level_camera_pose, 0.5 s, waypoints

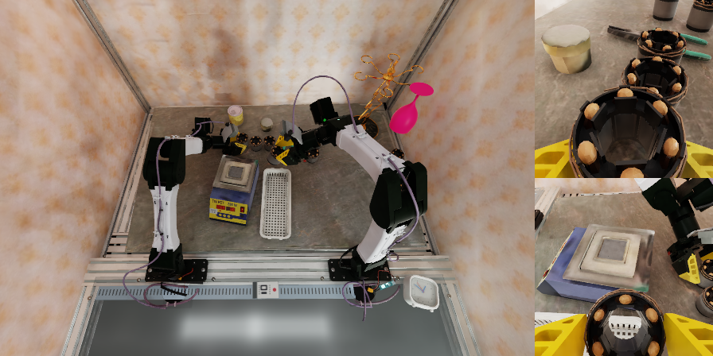R 41 640 457, -86 51 -2, -1 2 100, 50. L -109 820 633, 90 35 27, 30 -3 -95, 50. Camera 852, 0 87 49, 100 0 0
R510660364414551498499502600050 L473705408590535527530497405050

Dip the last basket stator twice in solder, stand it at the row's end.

R510660364414551498499502600007 L473708408590536526530495405065
